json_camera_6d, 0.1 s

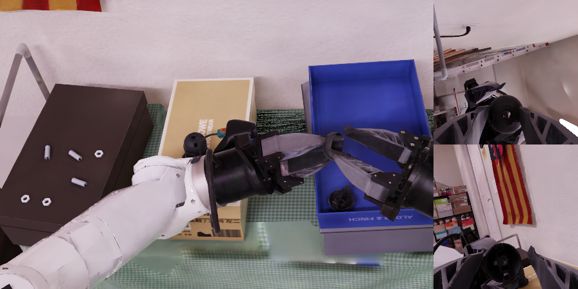R 160 5 847, -85 -43 29, 51 -55 66, 52. L 141 4 856, 88 -30 -36, -46 -44 -77, 34. Camera 957, -14 -61 -78
{"right": {"position": [0.160, 0.005, 0.847], "rotation": [0.125, -0.714, -0.689, 0.506, -0.551, 0.663], "gripper": 0.052}, "left": {"position": [0.141, 0.004, 0.856], "rotation": [-0.069, -0.845, 0.530, -0.461, -0.444, -0.768], "gripper": 0.034}}

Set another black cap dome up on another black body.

{"right": {"position": [0.183, 0.016, 0.841], "rotation": [0.112, -0.719, -0.686, 0.517, -0.547, 0.658], "gripper": 0.013}, "left": {"position": [0.121, 0.009, 0.867], "rotation": [-0.082, -0.856, 0.511, -0.408, -0.439, -0.801], "gripper": 0.023}}
